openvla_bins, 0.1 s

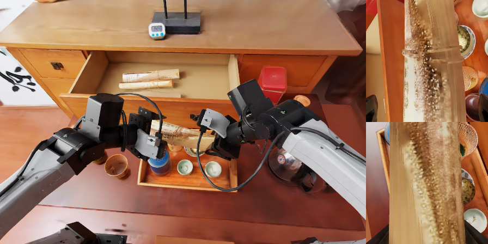R 82 64 558, -52 33 79, 32 -78 54, 53. L -71 30 565, 68 -3 73, -20 95 23, 91. Camera 698, -3 -56 -83

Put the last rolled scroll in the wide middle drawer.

128 126 127 129 127 128 112 130 128 131 128 128 128 238
